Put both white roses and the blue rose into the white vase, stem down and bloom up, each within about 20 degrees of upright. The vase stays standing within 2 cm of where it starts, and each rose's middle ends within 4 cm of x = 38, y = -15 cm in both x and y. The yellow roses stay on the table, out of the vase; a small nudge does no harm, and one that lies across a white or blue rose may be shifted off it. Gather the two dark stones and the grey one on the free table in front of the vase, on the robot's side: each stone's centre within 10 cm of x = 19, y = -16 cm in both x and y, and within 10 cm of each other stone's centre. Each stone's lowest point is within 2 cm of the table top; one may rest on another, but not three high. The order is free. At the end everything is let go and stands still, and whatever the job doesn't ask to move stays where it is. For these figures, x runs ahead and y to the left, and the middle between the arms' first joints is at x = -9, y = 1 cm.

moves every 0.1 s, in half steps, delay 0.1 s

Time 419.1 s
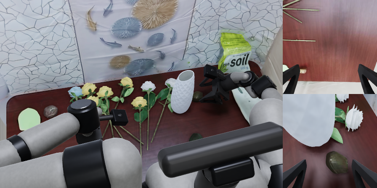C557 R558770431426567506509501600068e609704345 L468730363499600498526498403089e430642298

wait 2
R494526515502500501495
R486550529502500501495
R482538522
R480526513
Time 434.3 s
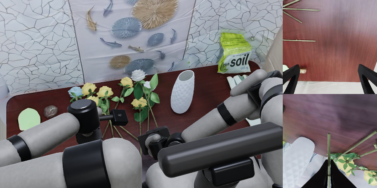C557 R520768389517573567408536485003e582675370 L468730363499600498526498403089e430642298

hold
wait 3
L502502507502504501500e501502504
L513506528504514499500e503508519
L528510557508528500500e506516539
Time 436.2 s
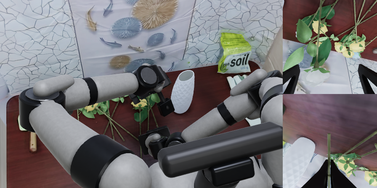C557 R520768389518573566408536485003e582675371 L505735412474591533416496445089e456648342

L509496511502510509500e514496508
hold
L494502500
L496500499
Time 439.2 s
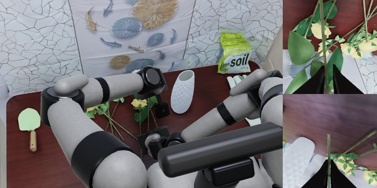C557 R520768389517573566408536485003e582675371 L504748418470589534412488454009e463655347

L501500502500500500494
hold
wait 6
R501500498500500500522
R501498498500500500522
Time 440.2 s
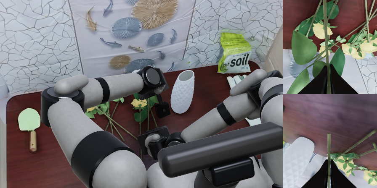C557 R519768389517573566408536485005e582675371 L505748418471590534412489454004e463655347

R496482484500500500540
R492466469502500501540
R484452450499500502536
R484448444499498502518e481468509
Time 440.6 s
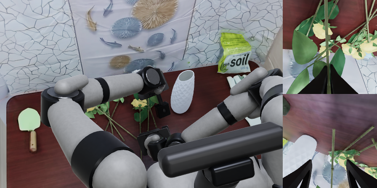C557 R519764386518573566408536486057e582673371 L505748418471590534412489453004e463655347

R488464468499498502506e481472509
R491486489
R490496497
R491498495
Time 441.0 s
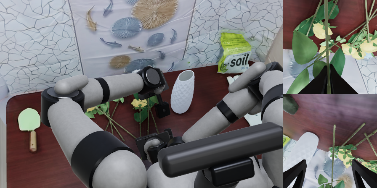C557 R519758381518573566408536485068e580669372 L505748418471590534412489453004e463655347

R491498495
R491498495
R493498496
R497500497
hold
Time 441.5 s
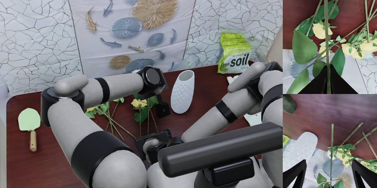C557 R518758380517573566408535485068e580669372 L505748418471590534412489454004e463655347

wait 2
R501500502e502500501
R509502511501498502500e511496499
R521504522503496505500e523488498
R536506535505494505500e538482496
R548504544507490506500e550474493
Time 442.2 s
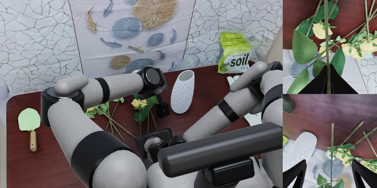C557 R519758383515573567407533484068e582668372 L505748418471590534412489454004e463655347

R558506545504488507500e559468489
R568502547504486509500e566460485
R576496549504484509500e572454478
R586492544504482509500e576450471
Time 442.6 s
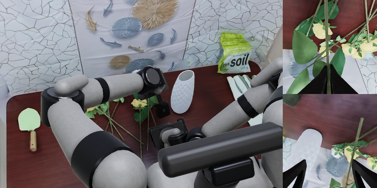C557 R529759392503572569406526477068e593662370 L505748418471590534412489454004e463655347

R591486537504480509500e576446465
R596482528502480507500e576442456
R598474520502480507500e574440448
R597470508500480508500e570440440
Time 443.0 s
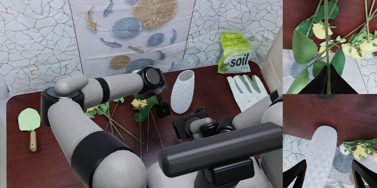C557 R544756399488570570408520465068e607652363 L505748418471590534412489454004e463655347

R599468494498480508500e566438433
R596464482496480507500e559440427
R590462473494480507500e552444423
R584462465494482507500e545448419
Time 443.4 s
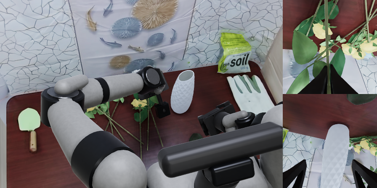C557 R561749398473570566414512451068e619641350 L505748418471590534412489454004e463655347

R578464457495484505500e538454419
R569468450493484504500e530458421
R560470448492486506500e522464425
R552470452495488505500e516468432
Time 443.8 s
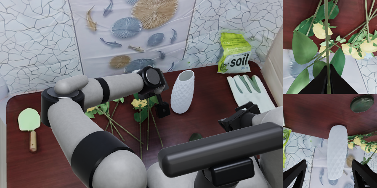C557 R575742391462571559420506441068e626632336 L504748418471590534412489454004e463655347

R542476453495490505500e512474439
R531480461495492505500e509480451
R522486466495494503500e506486462
R513492476e502490476
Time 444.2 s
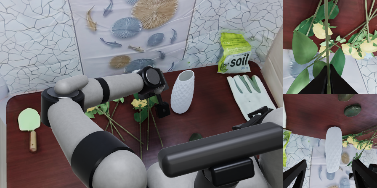C557 R582738383456572554423501436068e628628326 L504748418471590534412489454004e463655347

R506496487e501494488
R501500490
R502500492
R502502492
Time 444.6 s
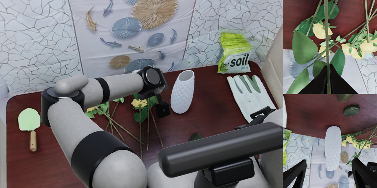C557 R583737382455572554423500436068e628627324 L504748418471590534412489454004e463655347

R503502490
R503502490
R502502492
hold
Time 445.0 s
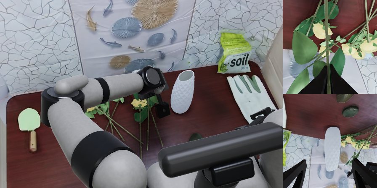C557 R583737381455572553424500435068e628626324 L504748418471590534412489454004e463655347

hold
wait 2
L508480502507508496497
L517458505514516493497
L527436509521524493497
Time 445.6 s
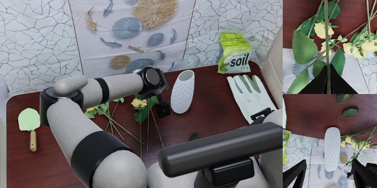C557 R583737381455572553424500435068e628626323 L506746418474589537410492456004e462654347

L524428513525526492497
L526424511525528492497
L524426511525526492497
L524424511525528492497
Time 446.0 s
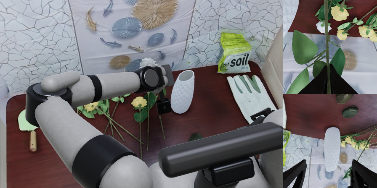C557 R583737381455572553424500435068e628626323 L512732421487583554403502474004e458646343

L527424507525528490497
L525426507525528490497
L527426507525528492497
L527426507525528492497
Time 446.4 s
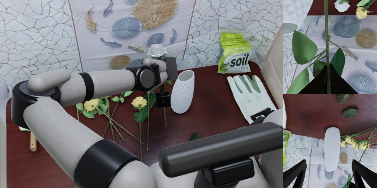C557 R583737381455572553424500435068e628626323 L518718423505573569401511496004e454639339

L529424508525528490497
L529424508523528490497
L528422510523526490497
L531418508525528490497
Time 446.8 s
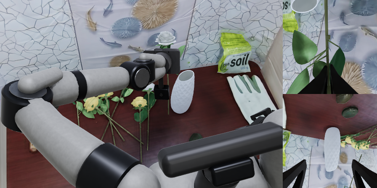C557 R583737381455572553424500435068e628626323 L524704424523560576403516517004e452634335

L535416507525528490497
L532422513525528490497
L533426517526528488497
L531440529526528488497
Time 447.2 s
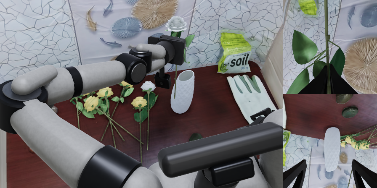C557 R583737381455572553424500435068e628626323 L531690426543545578410517540004e451631333

L531450539525528490497
L528470534519522493497
L528486520512516493497
L519492515508510494497
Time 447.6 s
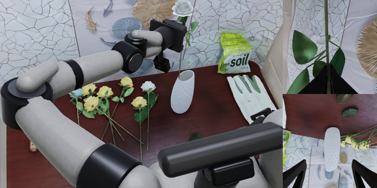C557 R583737381455572553424500435068e628626323 L535681433557531576418513556004e453633336

L515490514505508495497
L513488512505506495497
L514488510507506496497
L512492509505506497497
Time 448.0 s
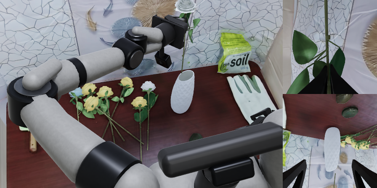C557 R583737381455572553424500435068e628626323 L537680435561527574421513561004e454635339

L510492509505506497497
L510488509505506497497
L509494505503504497497
L506494502
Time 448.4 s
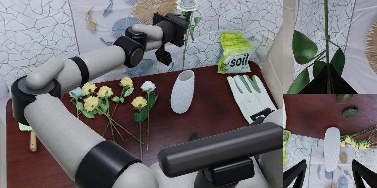C557 R583737381455572553424500435068e628626323 L538680437564525573423512563004e456636340

L506494500
L506492500
L506494500
L506494500
L504496501
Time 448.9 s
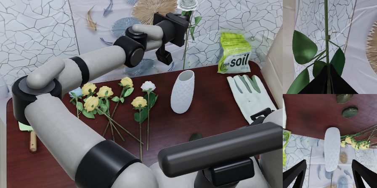C557 R583737381455572553424500435068e628626323 L538680437564525572424512564004e456637340

hold
hold
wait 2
L501518496
L506536493
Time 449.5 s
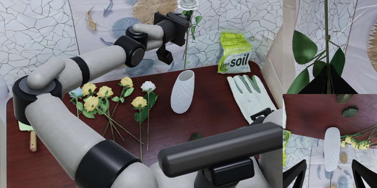C557 R583737381455572553424500435068e628626323 L539679437565524572424512564004e456638341

L506562491
L505582489498498499497
L502576492
L502572492
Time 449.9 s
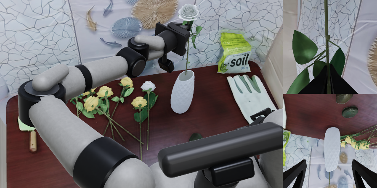C557 R583737381455572553424500435068e628626323 L540689436565522572425512565004e456643342

L502572494
L502580492
L502562492
L504558493
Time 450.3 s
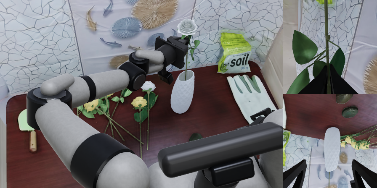C557 R583737381455572553424500435068e628626323 L540703435565522572424512564004e458651344

L503562495
L504576493
L503562488
L505558489
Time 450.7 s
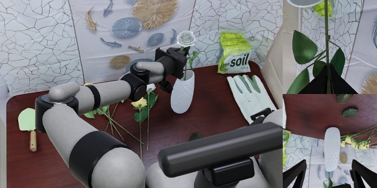C557 R583737381455572553424500435068e628626323 L541715434565523573424512564004e460659345

L504560493
L503560495
L506558487
L508550488
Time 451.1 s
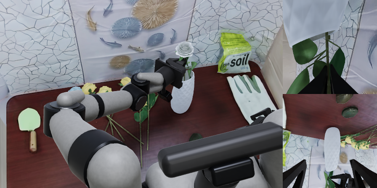C557 R583737381455572553424500435068e628626323 L541725433564523573424512563004e462666346

L505532491498502499517
L504516493498502499517
L502504494498500501515
L501502498
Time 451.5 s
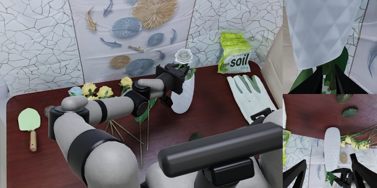C557 R583737381455572553424500435068e628626323 L541730432565523573424513564018e464670345

L499504498
L499504498
L499504498
L483500479
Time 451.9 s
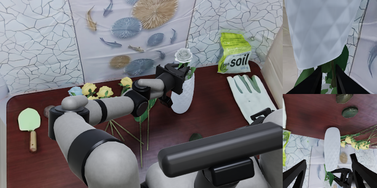C557 R583737381455572553424500435068e628626323 L542730432565523573424513564020e463669345

L465498460500502500500
L443498451500500500540
L434496461499498502540
L444492468502500501534
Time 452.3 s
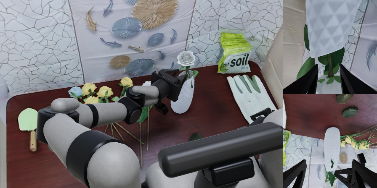C557 R583737381455572553424500435068e628626323 L536730424566524571425513565043e458666342

L469492483502500501514
L478494484500500500505
L478492482
L473492484
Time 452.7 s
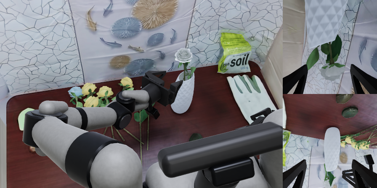C557 R583737381455572553424500435068e628626323 L530729420566524572425513565065e453663339

L472496488
L482494489
L489494489
L488494491
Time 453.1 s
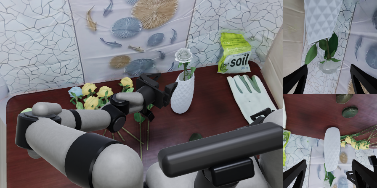C557 R583737381455572553424500435068e628626323 L526728417565524572424513564065e450661337

L488496491
L490498491
L490496491
L493496494
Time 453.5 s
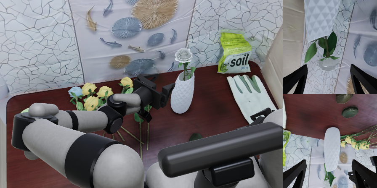C557 R583737381455572553424500435068e628626323 L524727416565524572424513564065e449660335

L495498497
hold
hold
hold
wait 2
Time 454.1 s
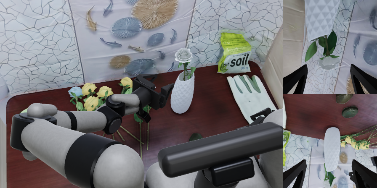C557 R583737381455572553424500435068e628626323 L523727416565524572425513564065e449660335

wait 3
L484504514498494501500e500502500
L439520556491472504500e498508499
L372542604479438507500e496516499
L297566631470408511500e495522497
L246594605457396507500e493528494
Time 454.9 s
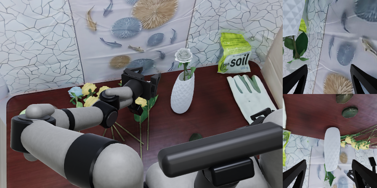C557 R583737381455572553424500435068e628626323 L507731430543531585410515540065e448661335

L216614556447388504500e492532492
L211624496440386498500e490532491
L244628437436394491500e491532489
L294620397438408485500e491530489
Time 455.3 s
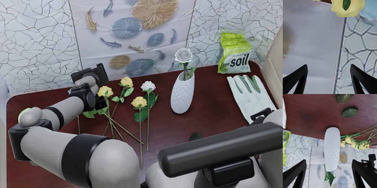C557 R583737381455572553424500435068e628626323 L451751438477562575410514460065e447666334

L352602381445426483500e492526490
L406576396457446484500e494520492
L452548431472468488500e497514495
L485520471487486494500e501508498
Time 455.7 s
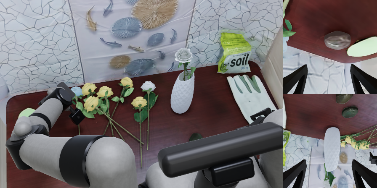C557 R583737381455572553424500435068e628626323 L423768418457584533440501420065e445670332

L500506492495496497500
L504502499
L504504499
L502502499
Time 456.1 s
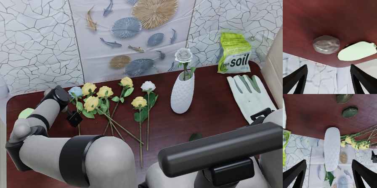C557 R583737381455572553424500435068e628626323 L421769416457586529443499418065e445671331

L504502499
L504504499
L504502499
hold
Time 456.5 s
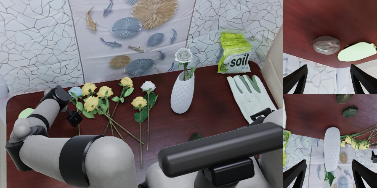C557 R583737381455572553424500435068e628626323 L421770416458586528443499418065e445672332

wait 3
L497530505
L495560511
L504550507
L519544505
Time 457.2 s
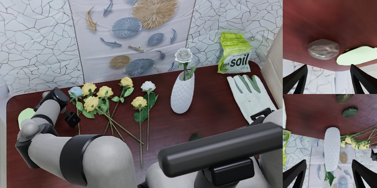C557 R583737381455572553424500435068e628626323 L418776416457586527445498417065e449675335

L508536515
L503522513504502501495
L511510507502502501495
L511504505501502498490
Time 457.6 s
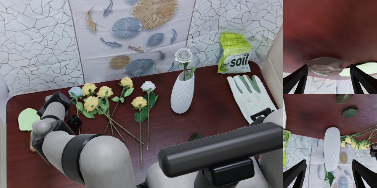C557 R583737381455572553424500435068e628626323 L419781417457586527444498417062e455680339

L503500505502502499490
L498496506502502501490
L497496503501502502490
L499496504501500502490
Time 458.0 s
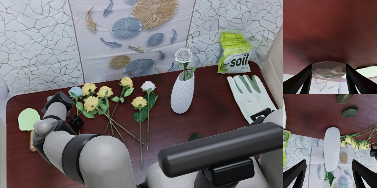C557 R583737381455572553424500435068e628626323 L421782418458587527444499417050e456680339

L500500500500500500495
L501500502500500500495
L507474498500500500495
L512448495500500500505
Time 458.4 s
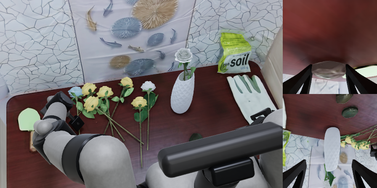C557 R583737381455572553424500435068e628626323 L422782418458587527443499418050e455679338

L512420495
L492396498503496503500
L497392495503496505500
L506402491
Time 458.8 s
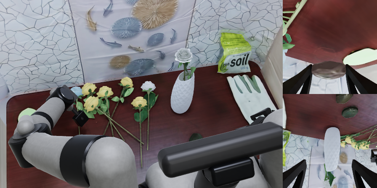C557 R583737381455572553424500435068e628626323 L427768416459587528442499418050e446669332

L513406491
L512404493
L501438496
L492474498
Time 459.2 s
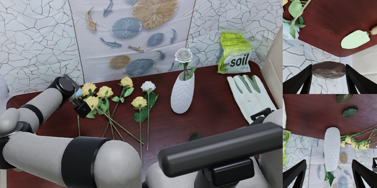C557 R583737381455572553424500435068e628626323 L431751415459587528442499418050e440658327

L493500496
L494506492
L497502495
L499502498
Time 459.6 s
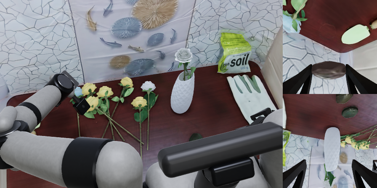C557 R583737381455572553424500435068e628626323 L430749416458586529442499418050e439656326

L497502497
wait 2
L519510497498504499500e503504503
L576536494493514502500e514518516
L655568486488528505500e530538533
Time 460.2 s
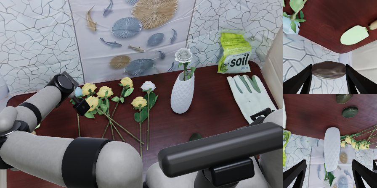C557 R583737381455572553424500435069e628626323 L431750414457586527443497418050e440657327

L751586477486546505500e551558549
L814584456489556501500e569568558
L705544470496536499500e546542535
L707524454499538498500e553542533
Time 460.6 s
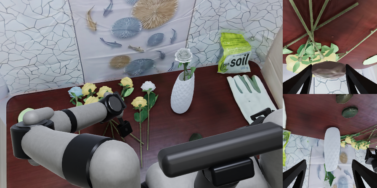C557 R583737381455572553424500435069e628626323 L476766406462588530423488438050e449666335

L730506430506544502500e567542537
L698506435503538497500e556534530
L729492413502540486500e565540528
L692468411510536492500e567530527
